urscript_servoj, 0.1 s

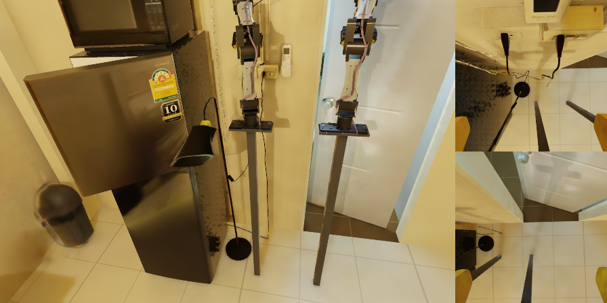R joints -12 77 98 -83 -6 -10, 279 -252 1556, 47 1 -88, 0 -100 -1, 94. L joints 13 76 97 -83 6 11, 271 256 1554, 47 0 -88, 0 -100 0, 94. Camera -1170 -4 1919, 79 24 -56, 23 -97 -9
servoj([-0.2074, 1.3520, 1.7175, -1.4490, -0.1019, -0.1762]) # right
rq_move(0) # right
servoj([0.2280, 1.3311, 1.6934, -1.4565, 0.1058, 0.1996]) # left
rq_move(0) # left

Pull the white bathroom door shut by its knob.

servoj([-0.2063, 1.3508, 1.7012, -1.4328, -0.1014, -0.1752]) # right
servoj([0.2745, 1.3078, 1.6742, -1.4601, 0.1250, 0.2222]) # left
rq_move(108) # left
